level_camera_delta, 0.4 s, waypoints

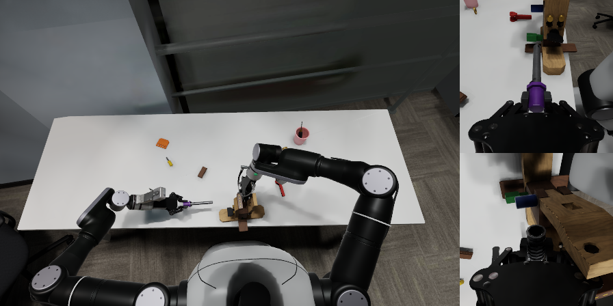R 26 982 289, -29 92 -26, 9 -25 -96, 20. L -210 1050 265, 86 51 8, 9 1 -100, 17. Camera 1159, -2 90 43, 100 2 0

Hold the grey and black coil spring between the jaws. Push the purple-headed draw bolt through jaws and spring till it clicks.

R500500500500500500480 L584442462503497497483
